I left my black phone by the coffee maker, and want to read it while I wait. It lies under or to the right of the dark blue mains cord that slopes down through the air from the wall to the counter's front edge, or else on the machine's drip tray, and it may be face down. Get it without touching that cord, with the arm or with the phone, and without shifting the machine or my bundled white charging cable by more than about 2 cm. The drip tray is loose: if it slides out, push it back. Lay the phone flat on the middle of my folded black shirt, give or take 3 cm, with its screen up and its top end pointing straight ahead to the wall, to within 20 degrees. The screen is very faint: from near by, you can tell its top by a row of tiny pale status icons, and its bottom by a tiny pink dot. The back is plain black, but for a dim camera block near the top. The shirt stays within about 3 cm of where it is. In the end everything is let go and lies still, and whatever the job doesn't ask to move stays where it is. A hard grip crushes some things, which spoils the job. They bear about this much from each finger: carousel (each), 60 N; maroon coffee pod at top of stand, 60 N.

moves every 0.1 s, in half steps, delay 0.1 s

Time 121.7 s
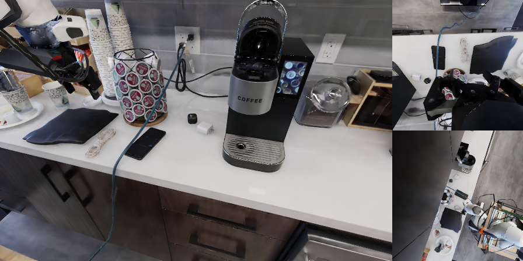C536 R417563387502597525405494532088e364441283

R563566477494504498500
R553554482
R557556482494504498500
R561558485494504500500
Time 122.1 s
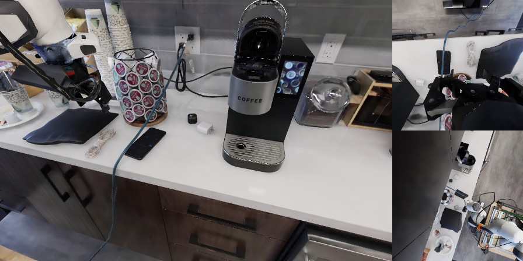C536 R424574382503598521406495535088e368442291

R569564483492506500500
R577572483494506498500
R579576483496506496500
R575574487498504494500
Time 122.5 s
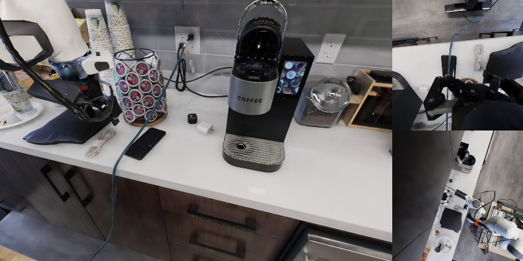C536 R432583378503598518408496539088e372444300

R569566489500504494500
R560556493504504492500
R552544496504502492500
R544536500504502494500
